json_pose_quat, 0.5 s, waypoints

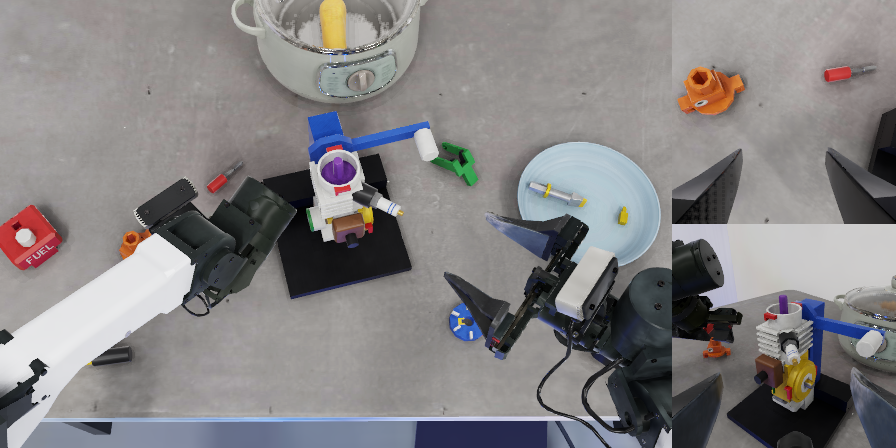R 262 -144 223, 61 78 -14, 78 -62 -6, 79. L 334 164 104, 51 30 -80, 57 -82 6, 53. Camera 2 6 878, 41 -1 -91, -2 -100 0
{"right": {"position": [0.262, -0.144, 0.223], "rotation": [0.304, -0.689, -0.309, -0.582], "gripper": 0.079}, "left": {"position": [0.334, 0.164, 0.104], "rotation": [0.066, -0.904, -0.293, -0.306], "gripper": 0.053}}

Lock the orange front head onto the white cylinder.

{"right": {"gripper": 0.080}, "left": {"position": [0.338, 0.239, 0.057], "rotation": [0.179, -0.803, -0.460, -0.334]}}
